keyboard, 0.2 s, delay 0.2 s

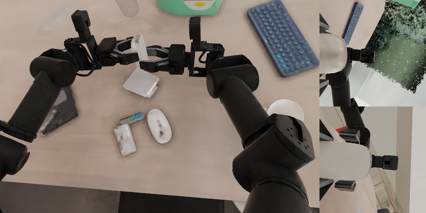R -168 588 331, -99 -10 9, 4 42 91, 57. L -176 558 345, 100 -1 -3, -3 -50 -87, 75. Camera 717, -20 94 28, 98 20 0

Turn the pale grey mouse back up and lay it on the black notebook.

R> x41 L> d1 f1 w1 x60
